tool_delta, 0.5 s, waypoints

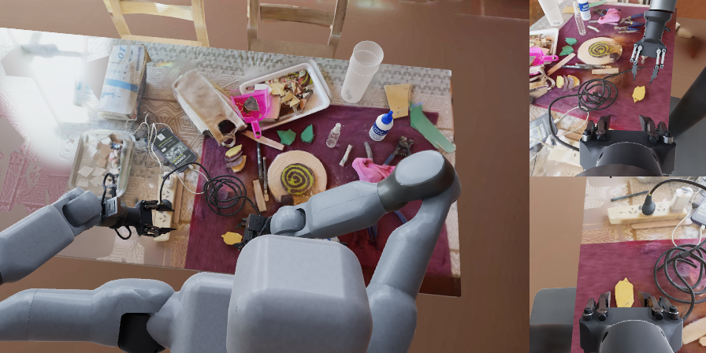R -69 1315 234, -49 87 6, 13 1 99, 51. L -247 1210 264, 64 76 11, 17 0 -99, 55. Camera 1380, 2 95 31, 100 -2 0

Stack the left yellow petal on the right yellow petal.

R510503394499501500501 L500500500500500500501
